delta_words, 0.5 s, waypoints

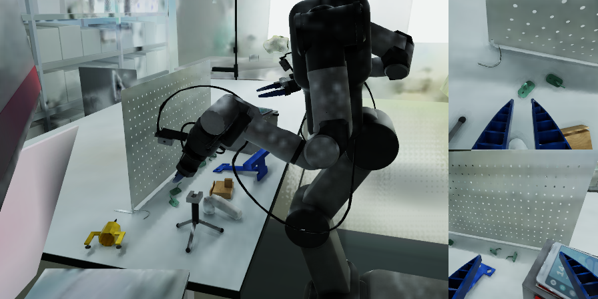R 145 313 1513, -97 26 2, 2 0 100, 102. L -139 462 1034, -49 79 36, 19 -31 93, 22. Camera 575, 0 34 94, 100 0 0

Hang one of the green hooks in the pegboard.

R close 1 L left 1 down 52 away 22 ccw 1 tipright 2 close 1
